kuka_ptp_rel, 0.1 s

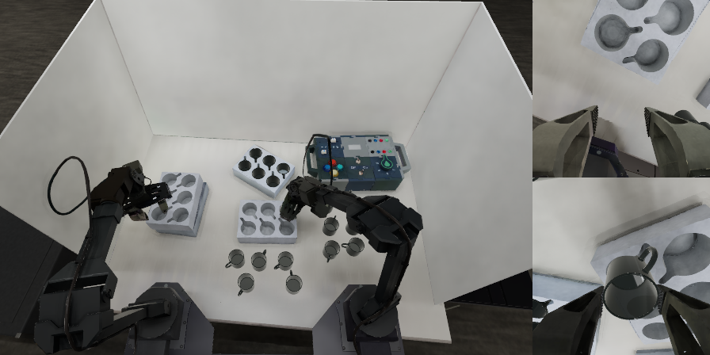R joints 28 16 27 0 36 145, 349 -89 107, 16 12 -98, -89 44 -9, 48. L joints 8 -17 33 -1 72 -16, 262 323 242, 1 -1 -100, 39 -92 1, 46. Camera -104 -24 1030, 53 2 -85, 0 -100 -2

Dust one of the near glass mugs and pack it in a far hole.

R: PTP_REL {A1 0.04, A2 1.27, A3 -2.03, A4 -0.04, A5 2.74, A6 0.11}
R: GRIP(35.7)
L: GRIP(46.2)
